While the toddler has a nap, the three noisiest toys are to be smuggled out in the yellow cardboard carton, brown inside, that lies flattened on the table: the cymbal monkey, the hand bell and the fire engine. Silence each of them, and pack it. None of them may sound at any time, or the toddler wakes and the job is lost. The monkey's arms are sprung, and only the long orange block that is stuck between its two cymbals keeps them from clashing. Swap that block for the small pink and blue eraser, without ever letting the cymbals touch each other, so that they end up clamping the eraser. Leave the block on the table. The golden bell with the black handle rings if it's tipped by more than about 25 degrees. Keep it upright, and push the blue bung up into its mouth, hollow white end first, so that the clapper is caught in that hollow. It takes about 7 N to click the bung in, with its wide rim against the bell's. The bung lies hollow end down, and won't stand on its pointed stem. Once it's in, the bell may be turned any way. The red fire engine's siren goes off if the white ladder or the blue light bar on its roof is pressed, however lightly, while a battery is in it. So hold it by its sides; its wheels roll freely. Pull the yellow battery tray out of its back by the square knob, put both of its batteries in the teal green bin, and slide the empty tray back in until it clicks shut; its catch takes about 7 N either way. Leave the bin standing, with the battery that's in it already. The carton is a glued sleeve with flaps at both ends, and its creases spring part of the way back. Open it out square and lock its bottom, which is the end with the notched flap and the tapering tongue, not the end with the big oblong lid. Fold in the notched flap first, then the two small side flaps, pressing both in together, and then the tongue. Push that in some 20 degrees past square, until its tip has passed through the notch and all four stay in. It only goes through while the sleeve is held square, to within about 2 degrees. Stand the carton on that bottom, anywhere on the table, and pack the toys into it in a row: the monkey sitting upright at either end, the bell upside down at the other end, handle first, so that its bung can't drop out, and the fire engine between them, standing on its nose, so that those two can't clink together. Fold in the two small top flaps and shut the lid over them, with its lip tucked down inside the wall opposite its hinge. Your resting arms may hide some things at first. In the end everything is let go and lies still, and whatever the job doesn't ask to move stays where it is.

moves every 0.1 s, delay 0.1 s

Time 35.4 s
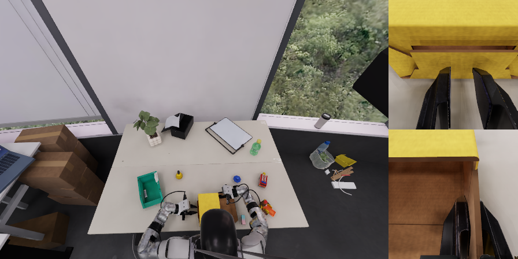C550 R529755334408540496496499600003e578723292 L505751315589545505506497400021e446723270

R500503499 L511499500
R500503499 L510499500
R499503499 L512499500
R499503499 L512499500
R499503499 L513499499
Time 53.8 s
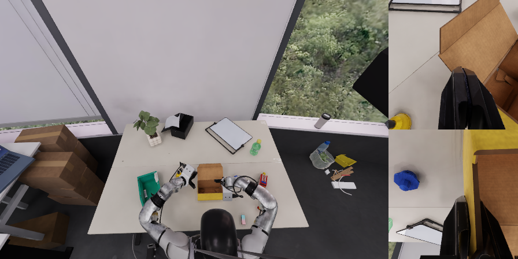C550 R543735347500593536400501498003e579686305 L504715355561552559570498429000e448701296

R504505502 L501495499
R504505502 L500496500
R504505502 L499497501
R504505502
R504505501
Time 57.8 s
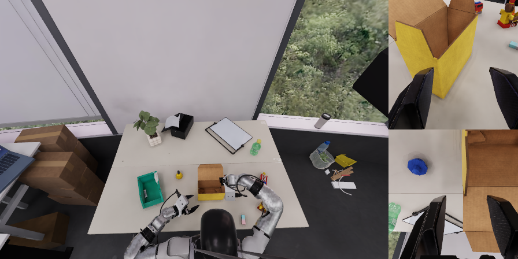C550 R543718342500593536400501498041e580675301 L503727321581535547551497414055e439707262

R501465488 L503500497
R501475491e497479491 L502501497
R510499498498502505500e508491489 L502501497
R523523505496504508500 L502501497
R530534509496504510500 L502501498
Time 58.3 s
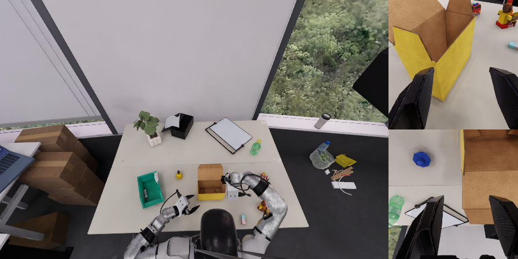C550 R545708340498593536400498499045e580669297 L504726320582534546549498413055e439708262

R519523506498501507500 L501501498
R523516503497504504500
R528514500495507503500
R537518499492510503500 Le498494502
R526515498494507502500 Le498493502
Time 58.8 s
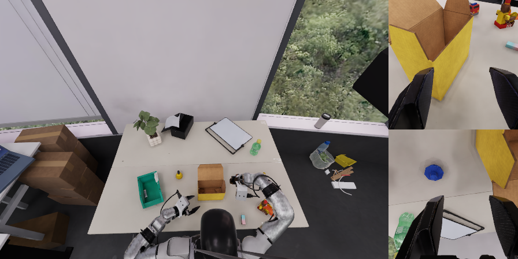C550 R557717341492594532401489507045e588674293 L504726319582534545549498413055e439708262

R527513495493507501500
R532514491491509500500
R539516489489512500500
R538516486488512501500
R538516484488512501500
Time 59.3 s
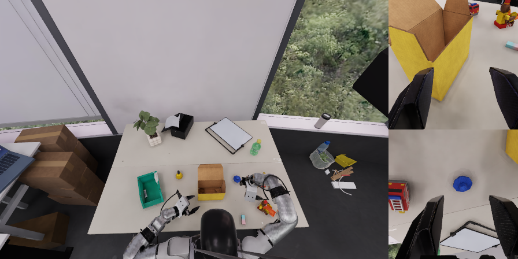C550 R571722338495597523403489522045e591677290 L504726319582534545549498413055e438706262

R538515483488512501500
R537514481489513500500
R536512480489513500500
R532511481490512500500
R523509486492508501500
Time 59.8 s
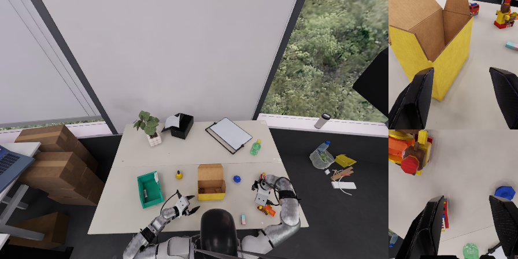C550 R587727331498599510409494541045e593678288 L504726319582534545549498413055e438706262

R519506486493507500500 Le499494502
R517505486493507500500 Le499494502
R514504487493507500500
R513504489494506500500
R511504490495505500500
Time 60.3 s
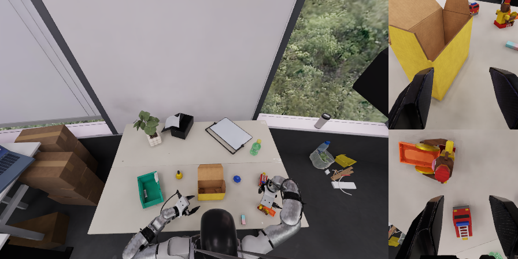C550 R595728326498600502413497550045e593679287 L504726319582534545549498413055e438705263

R509504491496504500500
R508504492496503500500
R509504491495504499500
R509504491495504499500e497497503
R506504493496503500500e497496503
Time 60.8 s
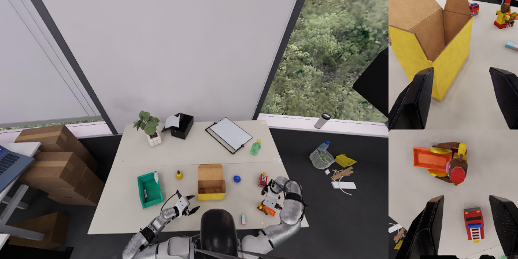C550 R598728324499600499416500554045e593680288 L504726319582534545549498413055e438705263

R505505494497502500500
R503507494496502500500
R502504496
R503504496
R502503497
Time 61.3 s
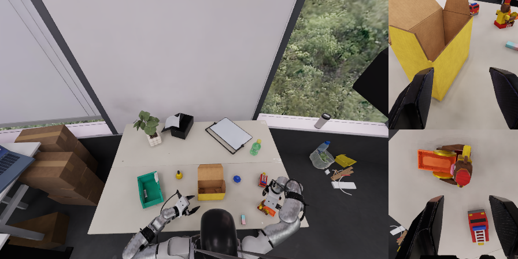C550 R599728323499600497417501555045e593679288 L504726319582534545549498413055e438704263

R501503498
R500502499
hold
hold
hold
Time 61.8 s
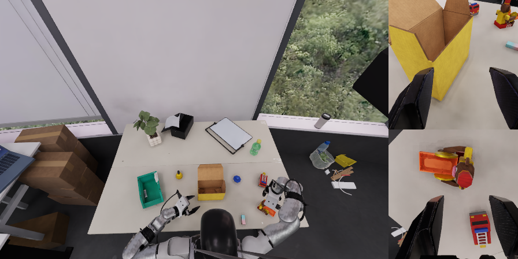C550 R599729322499600496417501556045e593679288 L504726319582534545549498413055e438704263

R500508499500502500494
R499515498501503500494
R499518497501503500500
R498514499
R499511501501500500491
R499509501500500499491
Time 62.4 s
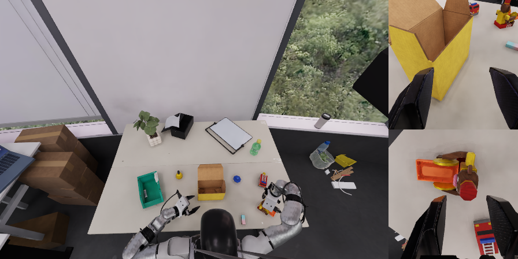C550 R599735321498600496420501559037e594680286 L504726319582534545549498413055e438704263

R500508500500500499495
R499508500
R499508500
R499508500
R500504501
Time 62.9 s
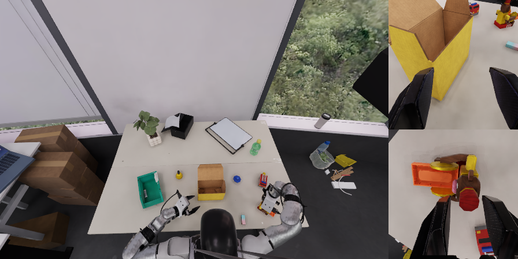C550 R599739321498600495420502560031e594681286 L504726319582534545549498413055e438704263

R500501501501499500470
R500500501501499500470
R501500500501499500477
R501500500500499500477
R501500500500500499477
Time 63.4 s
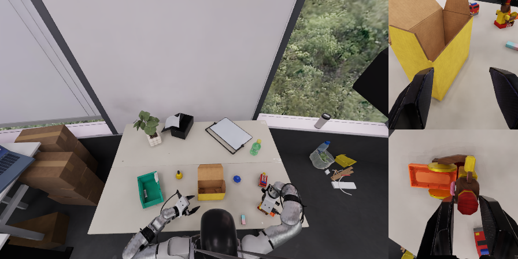C550 R599740321498600496419501559024e595681286 L504726319582534545549498413055e438704263

hold
hold
hold
hold
R500497500500500500514
R500495500
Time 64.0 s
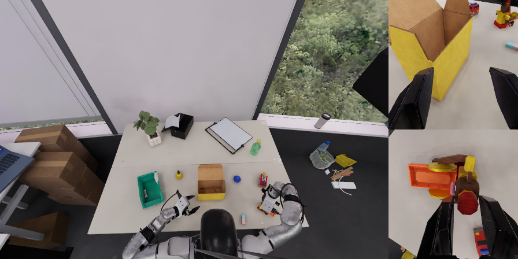C550 R599740321498600496419501559025e595681286 L504726319582534545549498413055e438704263

R500496500500500500474
R499497500500500501465
R500498500500500501478
R500500499500500501484
R500500499500500501484
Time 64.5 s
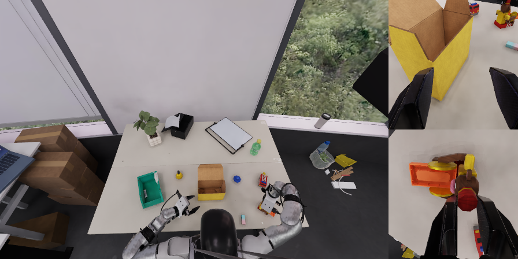C550 R599739321499600496419501559017e594681286 L504726319582534545549498413055e438704263

R500500499500500501484
R500499499
hold
hold
hold
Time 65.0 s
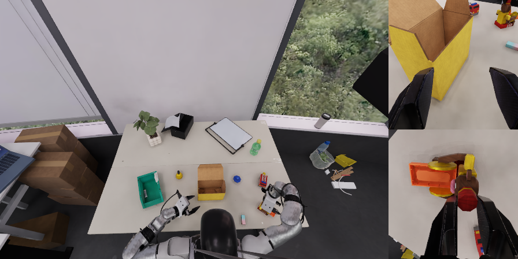C550 R599739321498600496419501559017e594681286 L504726319582534545549498413055e438704263

hold
R499493501
R497486502
R494485504501508500490
R491489505501517500490
R488496504500522500490
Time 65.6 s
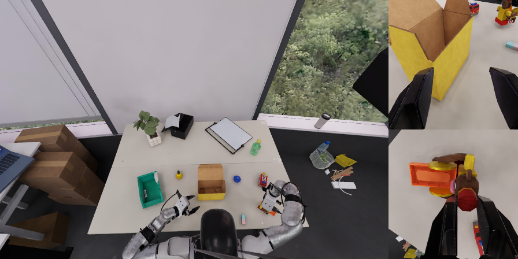C550 R598735321499600496422501563017e595679285 L504726319582534545549498413055e438704263

R485499505500523501490
R485499506500523501490
R485499506501523501490
R485499506501523500490
R485499506501523500490
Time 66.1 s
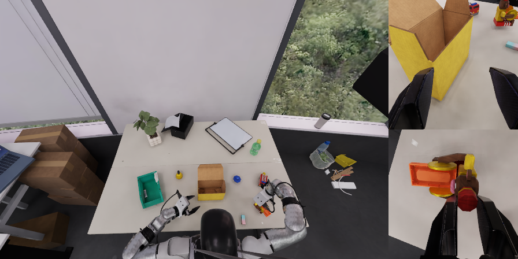C550 R593734323497600496449502586017e595677281 L504726319582534545549498413055e438704263

R485498507500523500490
R485498507501523500490
R486498507501523500490
R485498507501523500490
R486497507501523500490
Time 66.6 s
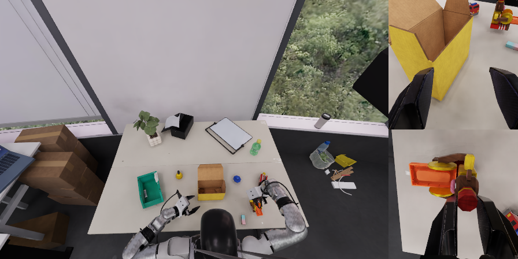C550 R588735325496600497482503598017e595676281 L504726319582534545549498413055e438704263

R486497507501523500490
R486497507502523500490
R486496508502523499490
R484495509502522499490
R486495509502522499490
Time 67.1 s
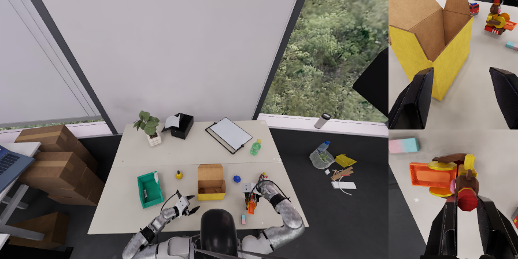C550 R582735327496600497517503598017e593675285 L504726319582534545549498413055e438704263

R486495508502522500490
R487495508503523500490
R486495509503523499490
R486495509503523499490
R487495508502524499490
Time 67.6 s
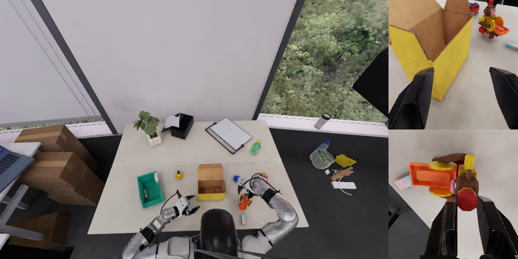C550 R576735329496600499549503587017e589674291 L504726319582534545549498413055e438704263

R488495508502524500490
R489496508502523500490
R490498507502523500490
R492500506502515500490
R494501504502507501490
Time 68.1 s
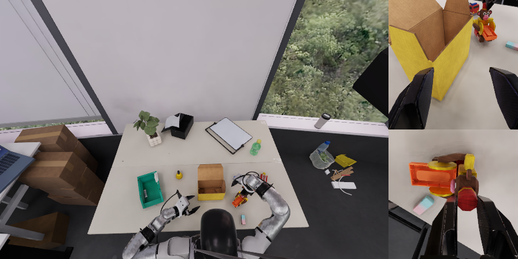C550 R571736331497600500576502565017e585676297 L504726319582534545549498413055e438704263

R496502505
R498503506503499499490
R498503506503499499490
R498502505503499500490
R498502504e498495500
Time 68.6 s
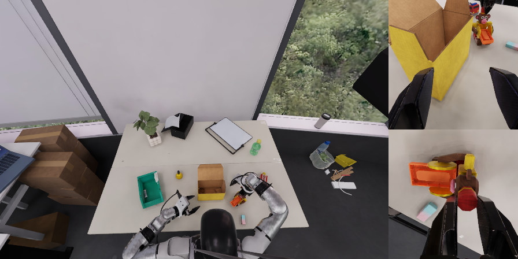C550 R570739331497600500579502562017e585678298 L504726319582534545549498413055e438704263

R498502503e498495500
R499502502
hold
hold
hold
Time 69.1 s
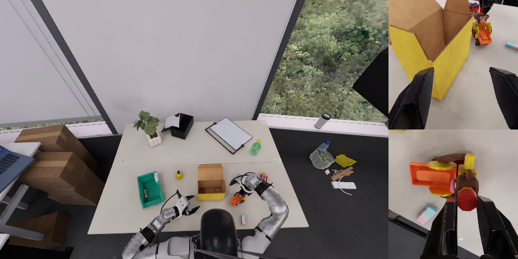C550 R570739332497600501579502562017e584677298 L504726319582534545549498413055e438704263

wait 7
R500501501500499499514 L506499497495505499500
L512498493490511497500
R501501501501499499517 L519498491484514496500
R502500501501500499507 L522500489481514496500
R501484501501499499509 L527503491481510498500
R500469500500499500507 L530506492482507500500
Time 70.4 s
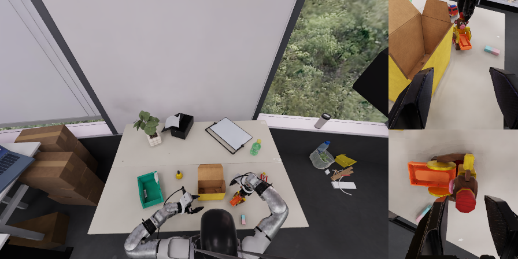C550 R570739332497600501579502562035e584677298 L510724318589535529535487407055e438704271

R502459499 L532507493484505501500
R505475498e494480493 L520508494488503502500
R506492496500496498500e498487493 L522510496492500504500
R504504495500490499500 L530510499496498505500
R501506493500486500500 L539508499498499505500
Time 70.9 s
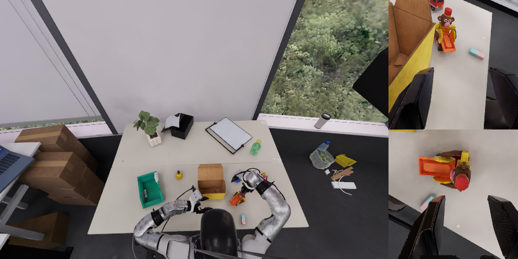C550 R570728332497600503576501565042e582669296 L523725316590541517530471409055e444710285

R501504495501484498500 L537517498500497507500
R500502495502484498500 L534523500503495508500
R500501495502483498500 L533526501506494508500
R500501495502483499500 L528529505510492508500
R500501494502483498500 L525532507512491507500
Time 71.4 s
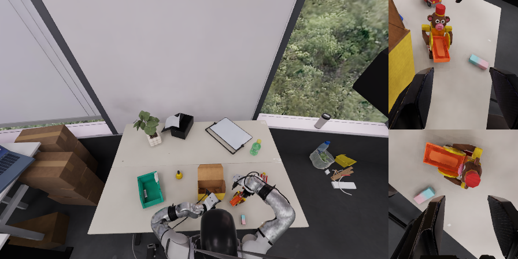C550 R570729329496600503559500580042e585668292 L540732314586547522536476410055e459721296

R500501494501484498500 L523532509512491507500
R500500492501481498500 L522532514514489506500
R500500491502479498500 L519532518516487506500
R500500494502484498500 L511521514513490504500
R499501493501483497500 L505508507508495503500
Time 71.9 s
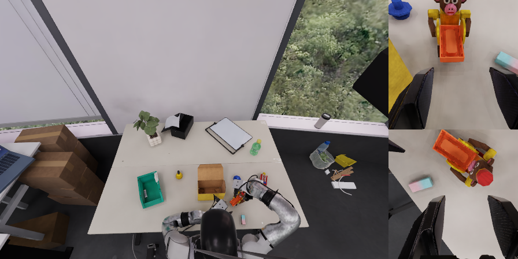C550 R570729326496600504537498593042e588668288 L549747318576549542552494415055e470730294

R499501492501481497500 L503498502504499501500
R499500489502477497500 L504495500503501499500
R500501488502476497500 L504496499503502499500
R499501488502475497500 L504495499503501499500
R499502488501475497500 L503496499
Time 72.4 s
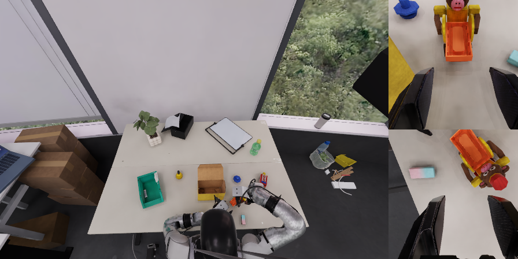C550 R569729321497600505508496600042e591669283 L550749319574548547555499416055e472731293

R499503488501475497500 L502497500
R500504489502475496500 L501498500
R500505489502475496500 L501498500
R500506489501475496500
R500508490501475497500
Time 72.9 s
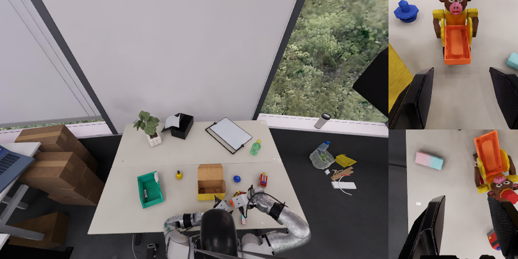C550 R569730316498600506473493596042e594671277 L550748319574547548554499416055e472731293

R501510490501476497500
R502513490501476496500
R502514490501475496500
R502515490500475496500
R502515491500475497500
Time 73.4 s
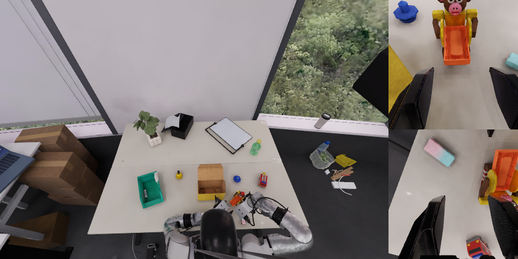C550 R569735313500600508441494580042e596674274 L550748319574547547554499416055e472731293

R502515491500476497500
R503515491501476497500
R503515490501476497500
R504515489501476497500
R503515488500477497500
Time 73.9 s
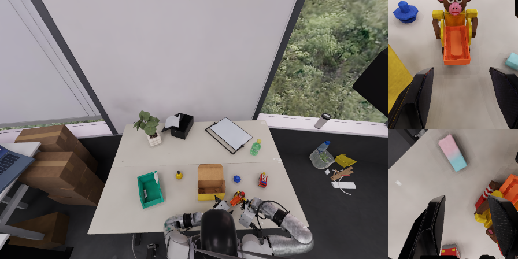C550 R570740309501599510416495554042e597676272 L550748319574547547554500416055e472731293

R503515487500477497500
R501513486500478497500
R500511486500480498500
R499509486499483498500
R499508487499486498500
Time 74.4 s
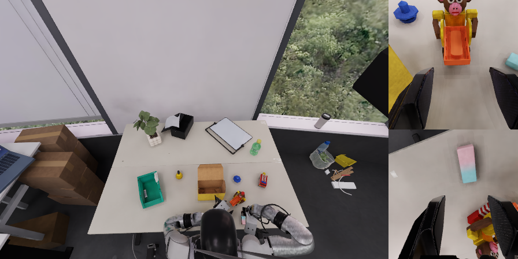C550 R571745306501599513403498525042e598677271 L550748319574547547554500416055e472731293

R498507488499488499500
R498507488499489499500
R498507488499490499500
R498506488499491499500
R498504490499494500500
